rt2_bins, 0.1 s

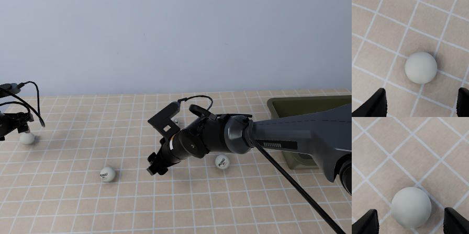R 338 68 49, 36 39 -85, 74 -68 0, 57. L 405 480 88, 44 20 -87, 41 -91 0, 56. Camera 8 26 537, 70 1 -71, -1 -100 -2

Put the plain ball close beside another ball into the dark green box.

0 129 129 125 128 128 128 110 128 128 128 128 128 128 110
